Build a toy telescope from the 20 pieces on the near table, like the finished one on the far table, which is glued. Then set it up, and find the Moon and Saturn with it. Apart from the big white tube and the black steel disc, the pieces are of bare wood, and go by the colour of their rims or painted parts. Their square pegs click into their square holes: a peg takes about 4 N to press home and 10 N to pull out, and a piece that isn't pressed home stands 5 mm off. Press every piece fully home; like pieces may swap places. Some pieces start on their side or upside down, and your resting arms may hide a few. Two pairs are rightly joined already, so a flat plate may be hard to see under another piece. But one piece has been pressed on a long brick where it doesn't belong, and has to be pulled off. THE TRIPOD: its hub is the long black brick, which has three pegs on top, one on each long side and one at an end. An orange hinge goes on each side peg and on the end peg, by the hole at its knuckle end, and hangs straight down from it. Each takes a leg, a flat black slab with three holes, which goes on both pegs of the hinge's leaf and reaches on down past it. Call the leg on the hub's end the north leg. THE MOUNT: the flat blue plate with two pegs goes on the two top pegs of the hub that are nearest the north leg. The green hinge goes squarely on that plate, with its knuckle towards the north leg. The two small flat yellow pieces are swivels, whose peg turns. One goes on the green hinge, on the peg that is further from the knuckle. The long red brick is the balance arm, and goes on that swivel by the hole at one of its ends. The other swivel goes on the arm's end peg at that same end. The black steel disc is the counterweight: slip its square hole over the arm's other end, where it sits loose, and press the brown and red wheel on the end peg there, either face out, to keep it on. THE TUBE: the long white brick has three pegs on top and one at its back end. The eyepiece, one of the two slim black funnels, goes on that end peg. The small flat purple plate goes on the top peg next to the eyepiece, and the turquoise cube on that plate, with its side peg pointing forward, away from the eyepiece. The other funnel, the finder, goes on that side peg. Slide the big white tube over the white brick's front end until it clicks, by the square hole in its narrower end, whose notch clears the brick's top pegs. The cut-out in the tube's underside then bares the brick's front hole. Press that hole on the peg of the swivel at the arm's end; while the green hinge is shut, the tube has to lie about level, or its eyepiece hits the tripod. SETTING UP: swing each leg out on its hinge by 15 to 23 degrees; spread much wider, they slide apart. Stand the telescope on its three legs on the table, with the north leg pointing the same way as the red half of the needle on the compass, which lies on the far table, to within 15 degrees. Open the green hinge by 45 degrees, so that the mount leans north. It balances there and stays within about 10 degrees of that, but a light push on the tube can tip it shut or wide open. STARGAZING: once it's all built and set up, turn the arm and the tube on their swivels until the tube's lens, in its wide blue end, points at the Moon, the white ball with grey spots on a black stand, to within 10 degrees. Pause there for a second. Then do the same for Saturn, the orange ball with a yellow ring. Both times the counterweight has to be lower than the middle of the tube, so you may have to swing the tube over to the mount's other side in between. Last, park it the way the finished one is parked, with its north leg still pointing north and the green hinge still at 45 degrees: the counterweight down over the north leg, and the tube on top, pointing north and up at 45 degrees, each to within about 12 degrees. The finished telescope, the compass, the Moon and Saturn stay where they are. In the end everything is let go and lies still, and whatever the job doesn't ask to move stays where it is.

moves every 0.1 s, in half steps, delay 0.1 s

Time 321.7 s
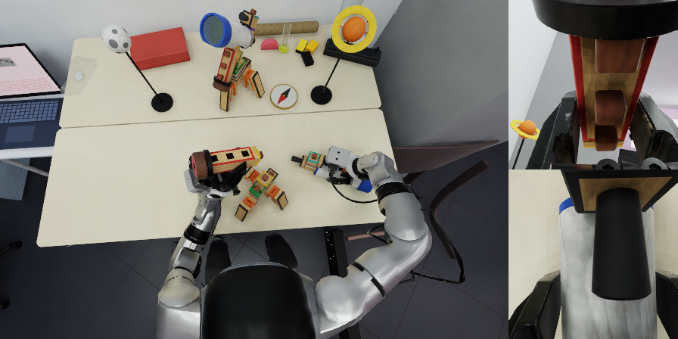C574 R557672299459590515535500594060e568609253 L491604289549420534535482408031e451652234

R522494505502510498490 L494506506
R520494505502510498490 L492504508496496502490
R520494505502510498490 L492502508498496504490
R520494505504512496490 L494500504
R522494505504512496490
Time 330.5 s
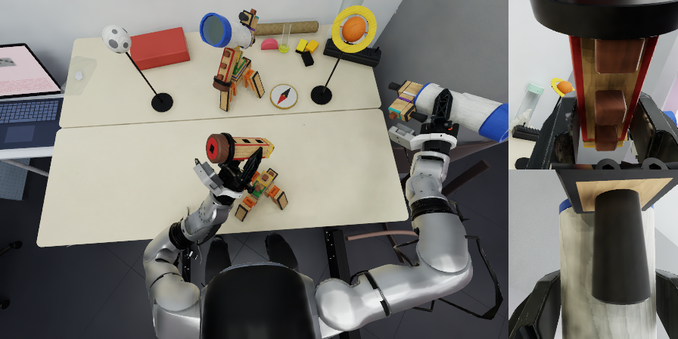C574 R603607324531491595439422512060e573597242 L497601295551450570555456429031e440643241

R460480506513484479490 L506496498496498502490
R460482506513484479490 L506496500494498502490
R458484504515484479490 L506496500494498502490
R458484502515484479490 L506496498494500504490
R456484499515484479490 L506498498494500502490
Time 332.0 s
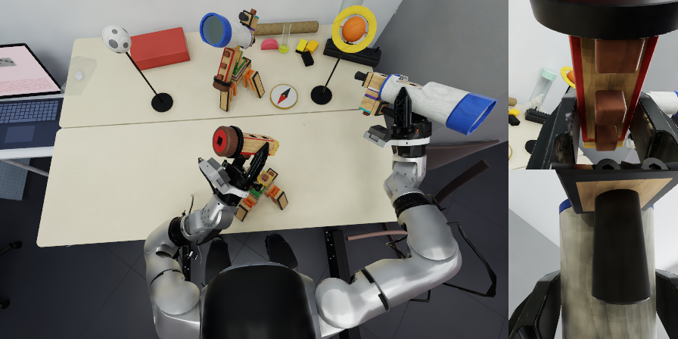C574 R575596323484454588417458463060e572600246 L500600296550463578561451438031e441640246

R445502487513480481490 L504496500494498502490
R443504487513480483490 L504496500494498502490
R447502485515482483490 L504498500
R445506483513480483490 L504498500496498504490
R445508483513480483490 L504498500494498504490
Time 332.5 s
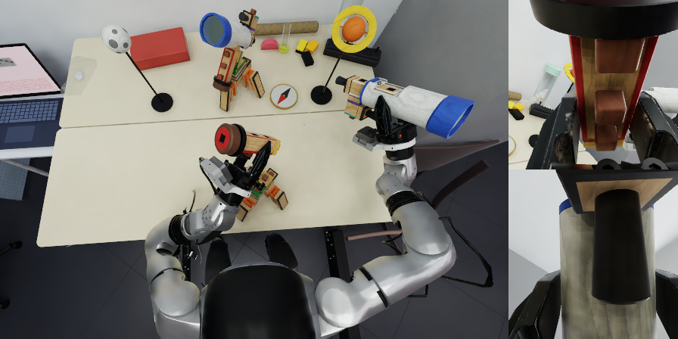C574 R563596320465449579419474447060e571602248 L501599296549467581563449441031e442638248

R445508481513482483490 L506496500494498504490
R443512481513480483490 L504498502494498502490
R445514479513480483490 L504498500
R447516479513480483490 L504498500496498502490
R449516477513482483490 L504496500494498502490
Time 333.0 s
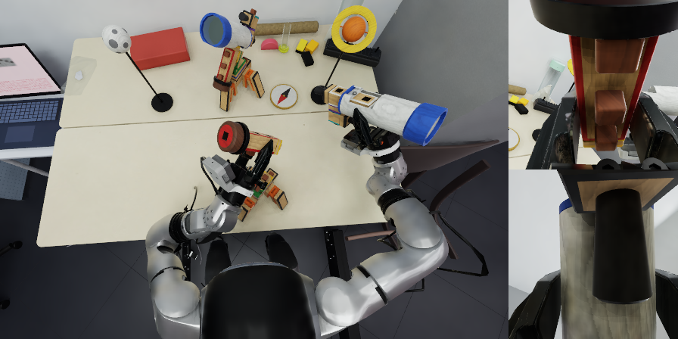C574 R551598315446447565427492432060e569604250 L502599297548472583565448444031e443637250

R449518477513482483490 L504496502494498502490
R449520477513480483490 L504498502494498502490
R447524475513478485490 L504498502
R449522475513480485490 L504498502496498502490
R449522475513480485490 L502498502496498504490
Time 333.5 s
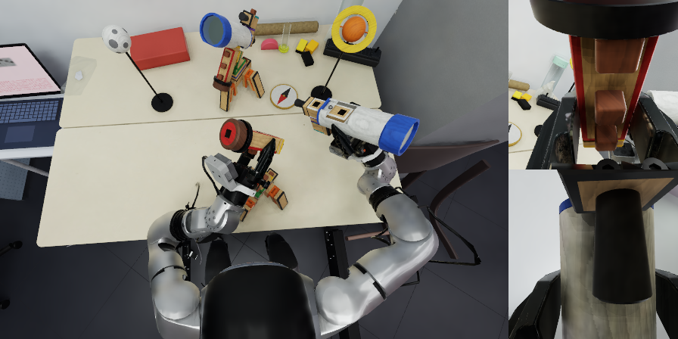C574 R541602311432449552437507423060e568606252 L503599297548475584566447447031e444636252

R451526475513480483490 L502498502496498504490
R453532475511480483490 L502498502496498502490
R455532473511482485490 L502498502496498502490
R455532473511480485490e494526504 L502498500
R448534471511478483490e494528506 L502498502496498502490
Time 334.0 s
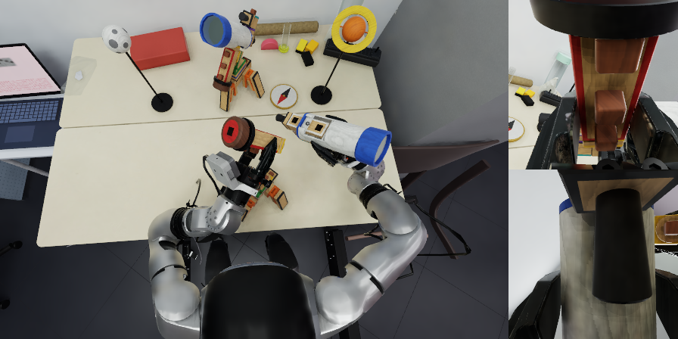C574 R530607305419454535451522415060e566609255 L504598297548479585568447449031e445634254

R446528471513478483490 L502498502
R447520473513480487490 L504496502496498502490
R467516482508488492490
R473504488504492494490
R474496493502494496490
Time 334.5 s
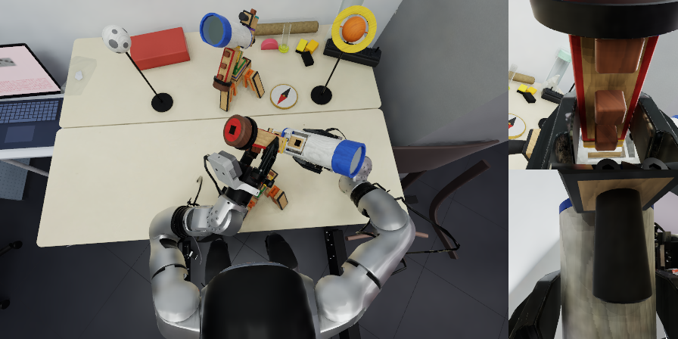C574 R520613299410461520466534412060e564613256 L504598297547482586569446451031e446633255

R472492492500494498490
R476494493500496498490
R478496493e502500498
R484496495e504504496
R486492497 L500498500498498500490
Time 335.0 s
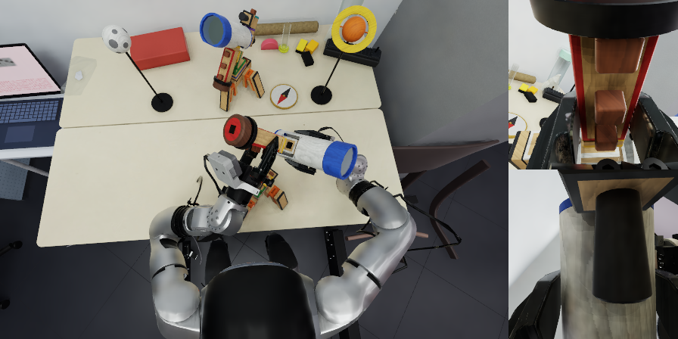C574 R516612298408463516470536412060e563611257 L504598298547482587569446452031e446633255

R484486497500498502490
R486488497
R490490499
R496496500
hold
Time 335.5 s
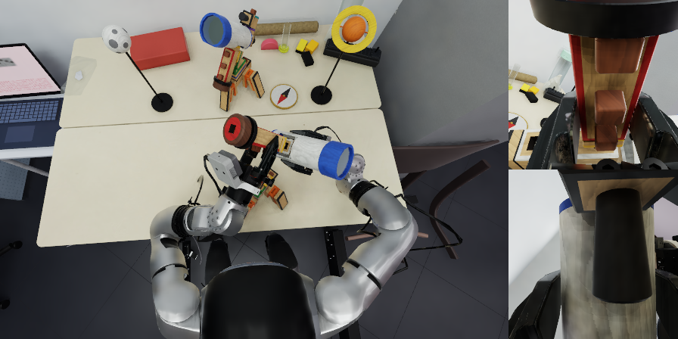C574 R514610297408464515471537412060e564611257 L504598298546483587569446453031e446633256

hold
hold
hold
hold
hold
hold
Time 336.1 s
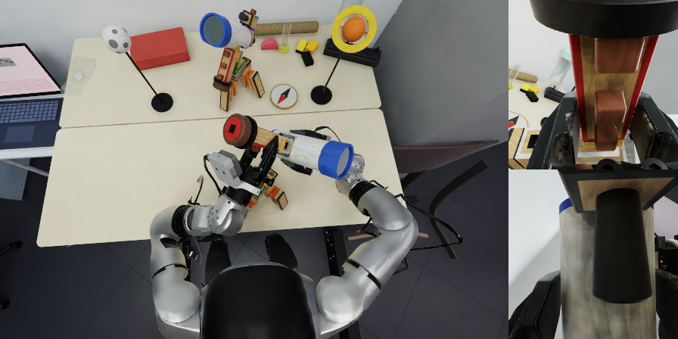C574 R513610297408463515471536411060e564611257 L504598298546483587569445453031e446633256

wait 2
R498498500
R496494500502496500490
R496492502
R496490504
R498490502
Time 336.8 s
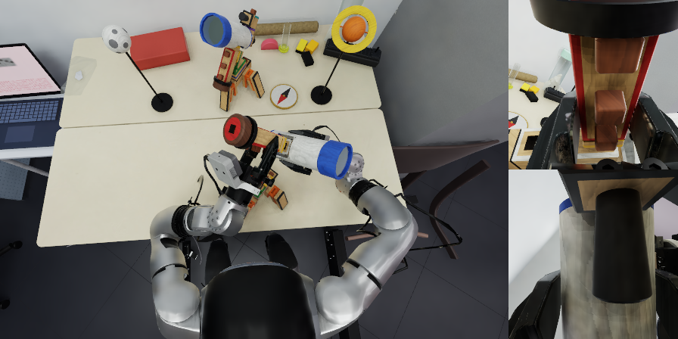C574 R513609297408464513473537411060e563611257 L504598298546483587569445453031e446633256

R496494494
R494498498
R492502504
R494498504
R500496500
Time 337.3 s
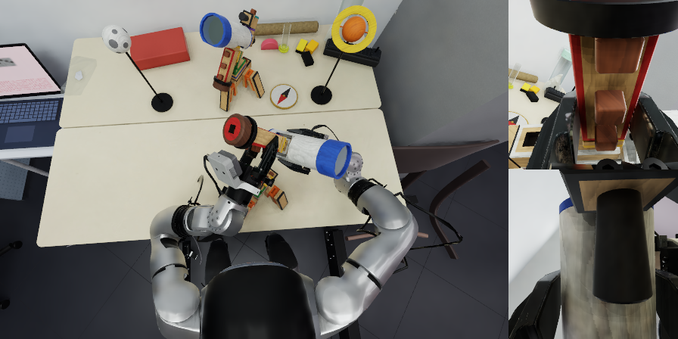C574 R512609297408463513472537411060e563610258 L504598298546483587569445453031e446633256

R502496498
hold
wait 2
R500498500
R502498498
R502498496
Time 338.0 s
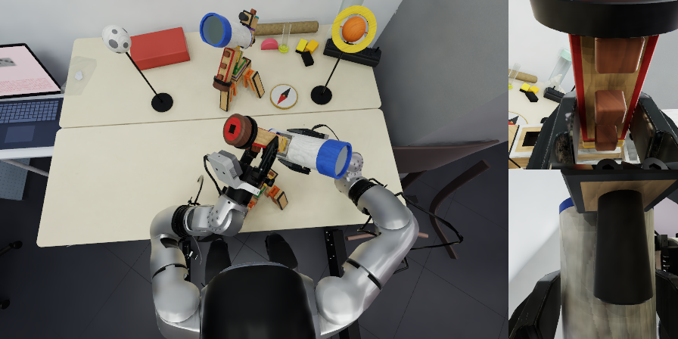C574 R512608297408463513472537411060e563610257 L504598297546483587569445453031e446633256

R502498494
R500498496
R498500500
hold
hold
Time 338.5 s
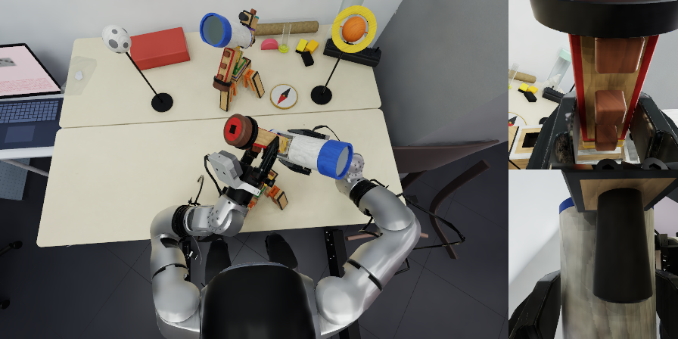C574 R512608297408463514472536411060e564609257 L504597297546483587569445452031e446633256

hold
hold
R502498498
R502498496
R502496494
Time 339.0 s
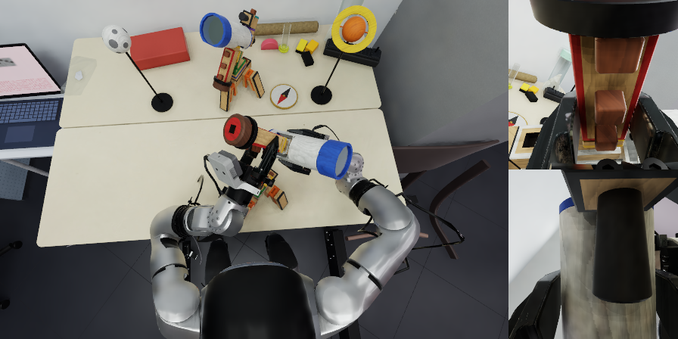C574 R512608297408463513472537411060e563609257 L504597297546483587569445453031e446632256

R504496494
R502498498
R500500500
hold
hold
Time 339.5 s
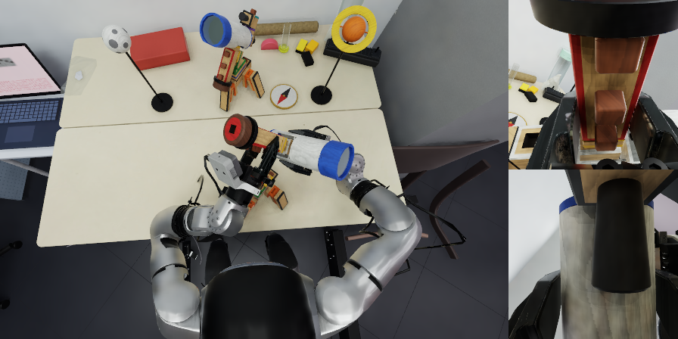C574 R512608296408463514472537411060e564609257 L504597297546483587569445452031e446632256

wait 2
R492488498504502502490 L506514500496502506490
R486476495510504505490 L512524499494504508490
R484470493512504505490 L516530499491506510490
R488474491512502505490 L518530497491506510490
R492478494508500504490 L518528497493506510490
R492480494508498504490 L516528497493506510490
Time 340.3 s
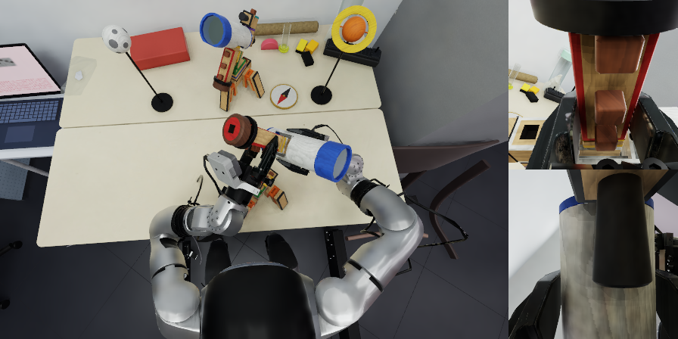C574 R511606296409462516469539413060e564607257 L504598298546483587569445453031e446632256

R494486496506498504490 L514520497496504508490
R496490496504498502490 L510514497498504506490
R498494498 L508510496498502504490
R500498498502500500490 L506504498500502502490
R500502498500500500490 L504502500
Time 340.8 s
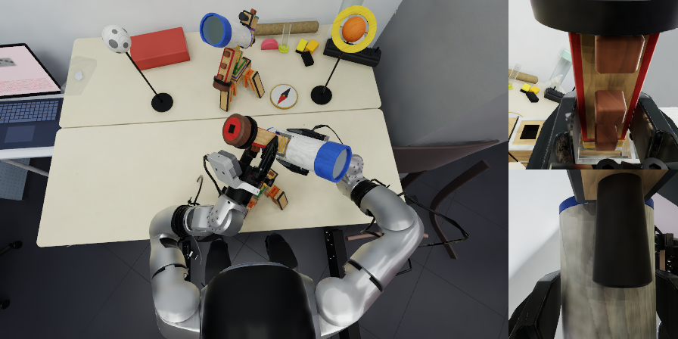C574 R511606296409463516469539413060e564608257 L504598298546483587569445453031e446632256

R502504500e506510492 L502496500502502500490
R502504500e506512492
hold
hold
hold
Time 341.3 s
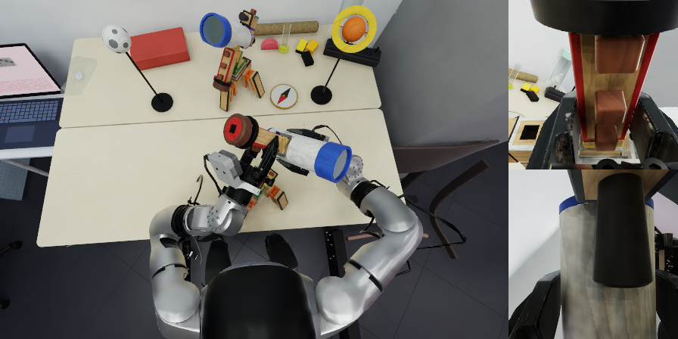C574 R511606296409462516468539413060e564609256 L504598298546483587570446453031e446632256

hold
hold
R498506500496500498490 L504494494500502498490
R496510500 L509490490502504498490
R494512502494498498490 L511488487504506496490
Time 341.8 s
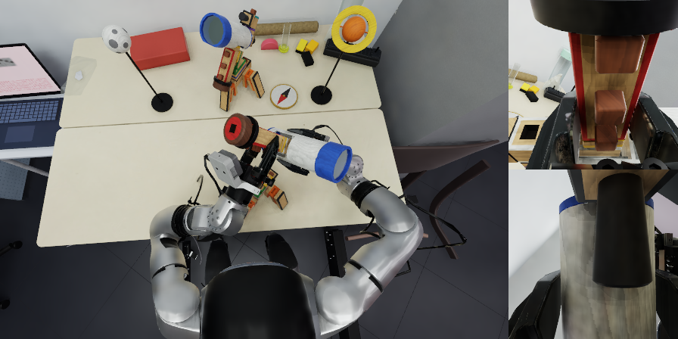C574 R511606296409462516468539414060e564609256 L504598298546483587569446453031e446632256

R496510502494498498490 L511486487506506496490
R496510502494498498490 L511486489506506496490
R496510500 L511486489506506498490
R498506500498500500490 L504492492502504498490
R498502500 L500496496502502500490
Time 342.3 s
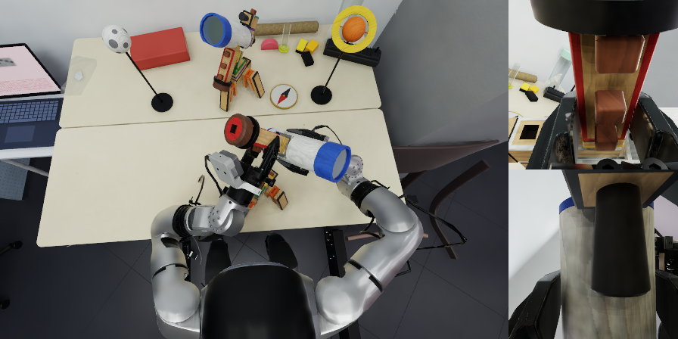C574 R511607296409462517468539413060e564609256 L505598298546483587569446453031e447632256

R500500500500500500490 L498498500500500500490
hold
hold
hold
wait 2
R496506502498500498490 L507490490504504498490
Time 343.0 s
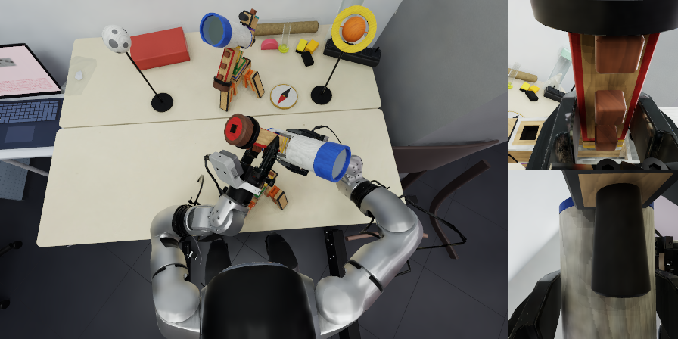C574 R511607296409463517468538413060e564609256 L504598298546484587569446453031e446632256

R494510502496502496490 L513484485506506496490
R494512504 L515482483506508496490
R494512502494496498490 L515480483508510496490
R496514502492492500490 L515480481508512494490
R496514500492494500490 L517480481508512494490
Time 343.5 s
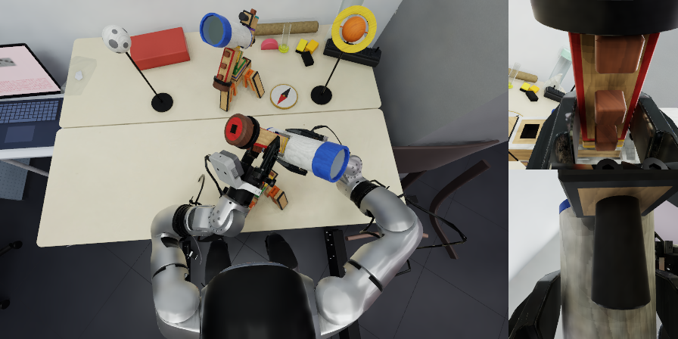C574 R510607296409463517468538413060e564609257 L505597297546483587570446453031e447632256

R496514502494500498490 L517480481508510494490
R496510500 L513486487506508496490
R498508500496500498490 L509490490504506498490
R500504500498500498490 L506492492504504498490
R500502502 L502496496502502500490
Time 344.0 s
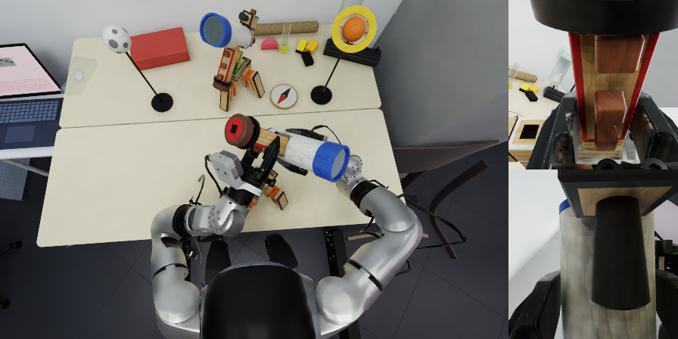C574 R510607296409463517468538413060e564609257 L505597297546483587569446453031e447632256

R500502502500500500490 L502498498502500500490
L502496498
L504496496
L504496496
L504496496
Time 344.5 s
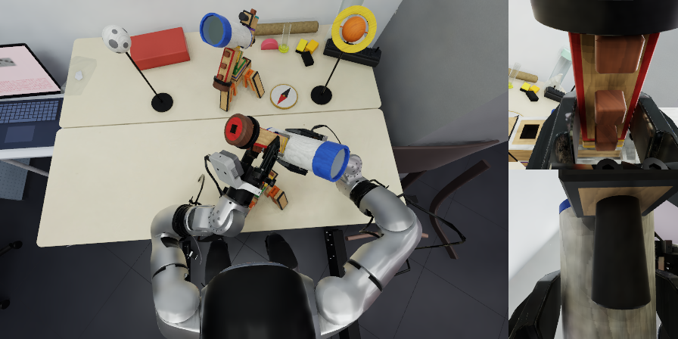C574 R510607296409463516469539413060e564609257 L505597297546484587570446453031e447632256

L504496496
L504496496
L502496496
L502496498
L502496498
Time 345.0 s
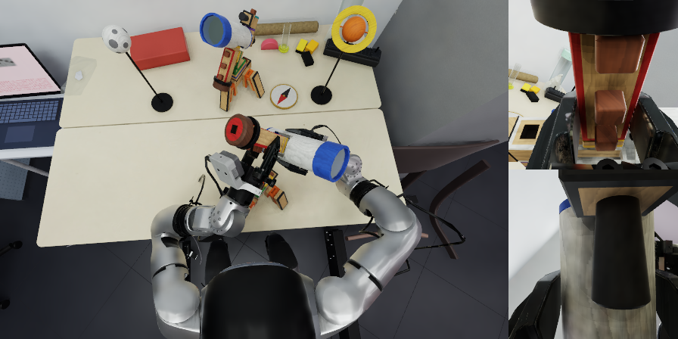C574 R510607296409463516469539413060e564609257 L505597297546483587570446453031e447632256

L502496498
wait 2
R500502500498500500517
R500502500498500500517
R500500500500500500512
L496506504
L496506502
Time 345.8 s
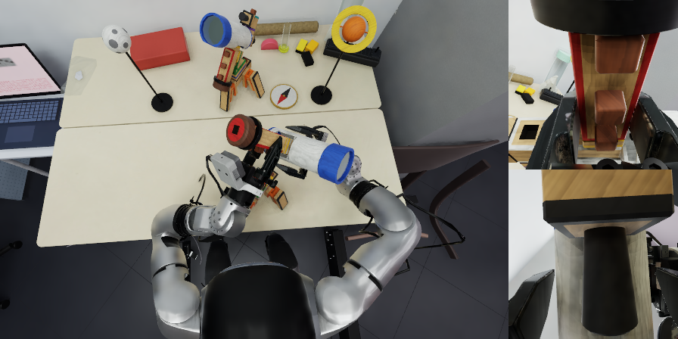C574 R510607296408463516470538413076e564609257 L506596297547482586569446451031e447632256

L498504502
L498504502
R516504499 L494496500496496502490
R528510496 L490488499494494506490
R556508497500504506500 L484470497493490512490
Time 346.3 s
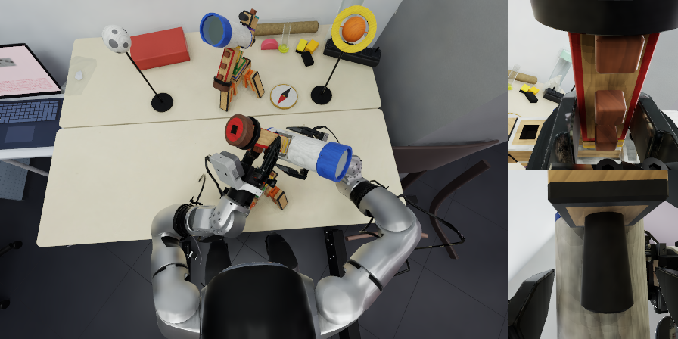C574 R511608296408464516470538413076e564610256 L505596297545483588570446454031e447631257

R572504500501506510500 L478458495495488518490
R574500502501508510500 L478460497495488518490
R557474511501512516500 L484468497503492516490
R545454521501518522500 L492474500511498515490
R541444526500520526500 L494472502519498517490
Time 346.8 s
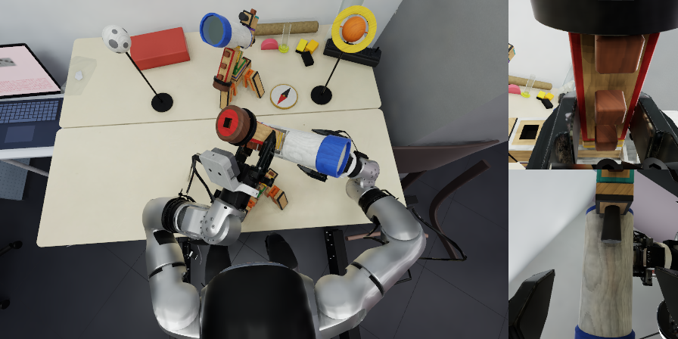C574 R524608296412458521462536415076e568613252 L501587295541487590578454458031e446620261

R538446528498520526500 L498466500521500517490
R538446528498520526500 L500466500523502515490
R537446526498520526500 L498468502523502513490
R535444524500520526500 L498470504523502513490
R535446524500518526500 L496464504525500513490
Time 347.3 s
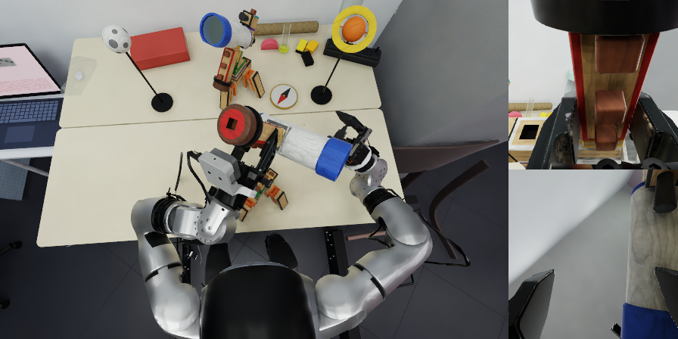C574 R532598302425443534444526421076e569611251 L502581294546477586581471449031e443616260

R537448522498518526500 L496464504527500514490
R541452520498518526500 L494466506527500514490
R543454519498518526500 L494466506525500511490
R543454519498516528500 L494464506525498511490e494492498
R545454517498516528500 L494462504525498511490
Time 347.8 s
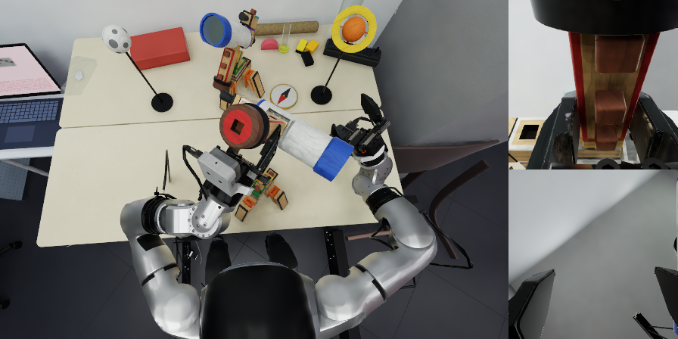C574 R541589307442432545430514430076e570608250 L503575293553467578581490442031e440613259

R545458517498516528500 L492462506525498511490
R545458515498516526500 L492462508525498511490
R545458515498516526500 L492464508525498511490
R547462511498516528500 L492464508525500509490
R549468511498516528500 L490464505525500509490
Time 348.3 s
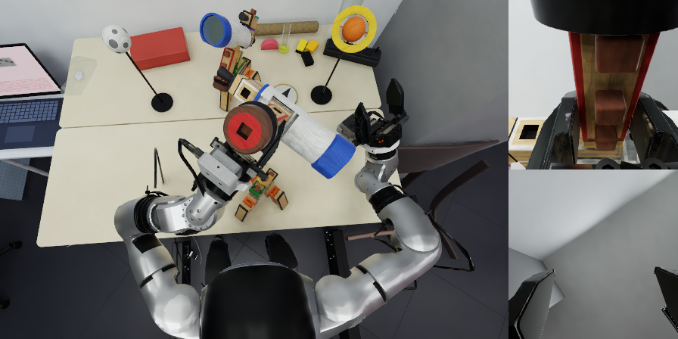C574 R550581311462424553420497440076e570606250 L504568292560458569578510438031e438611258

R552470509498516528500 L490462505525500509490
R552468507498514528500 L488458505527498510490
R554470505498514530500 L488470501526500507490
R554472505498514530500 L484482497526502507490
R552474505498514530500 L486492493523506509490
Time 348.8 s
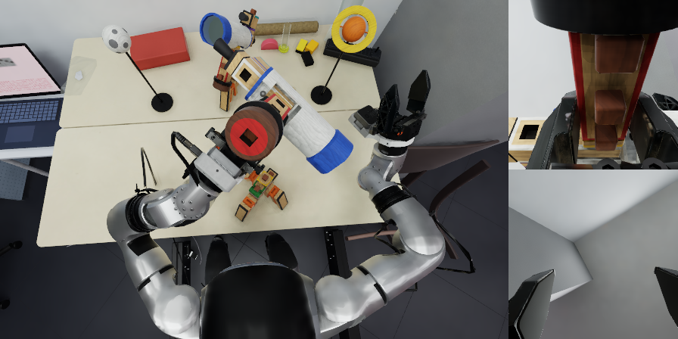C574 R561576314485421559416478450076e570605249 L504563291567453557573530439031e436609257

R552474505498514528500 L486494493523506509490
R534480502501508518500 L486490497516502505490
R532486500499508518500 L486498497514502503490
R530490500499506518500 L484504497512504503490
R530490498499506518500 L484506495512504503490
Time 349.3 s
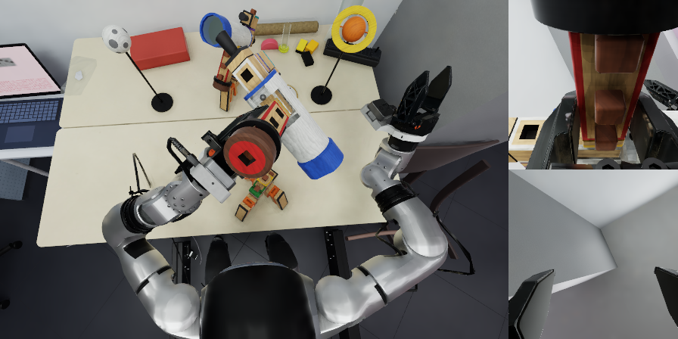C574 R571574315504421562417463458076e570604249 L503564288575452545566544439031e434611255

R518490497501504512500 L486496497508500500490
R516490497501504510500 L486492497508500498490
R514490497502502508500 L486496499508500498490
R516490497501502510500 L486498497508502498490
R516490499501502510500 L486498499508500498490
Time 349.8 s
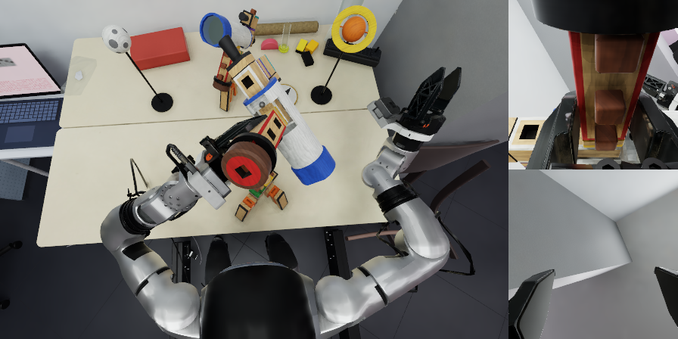C574 R575573315514423563420454462076e571603248 L503567286579452539561551439031e432613253

R518492499501504510500 L484496499508500500490
R514490499502504508500 L484494501506500498490
R508492498 L486492505
R502492496 L487490509500496494490
R500494496 L487490511498494494490
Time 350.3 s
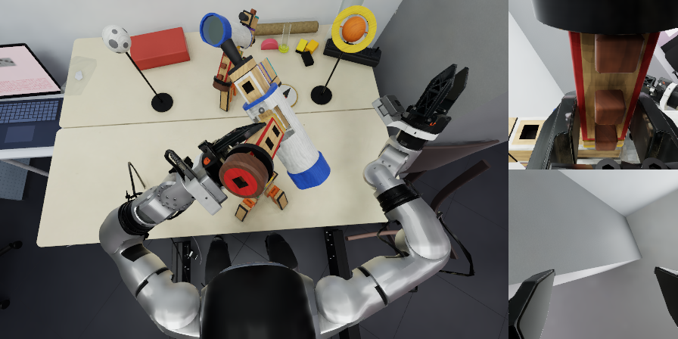C574 R578573315520425563421450464076e571603248 L502568284581453534557555439031e431614252

R498494498 L487490511498496494490
R498494498 L487490511498496494490
R498494498 L491492510
R498494498 L494494506
R498496498 L498496502
